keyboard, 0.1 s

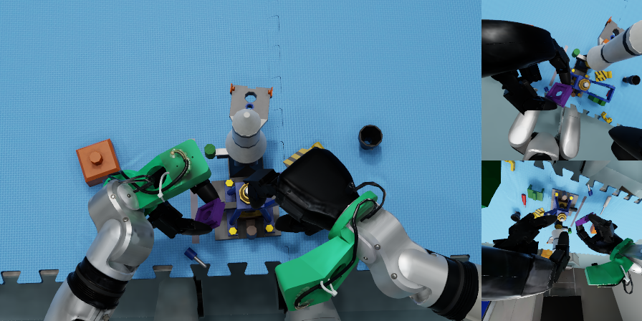R 37 834 187, -40 92 -1, -75 -32 58, 28, tips -3 65 134, -3 100 132, -43 38 56. L -45 897 195, 67 59 -46, -17 -48 -86, 39, tips 9 -62 135, 7 -106 135, -37 -38 67. Camera 1040, 0 96 29, 100 0 0

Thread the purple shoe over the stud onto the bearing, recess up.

R> z8 L> d5 r2 k1 l1 x39
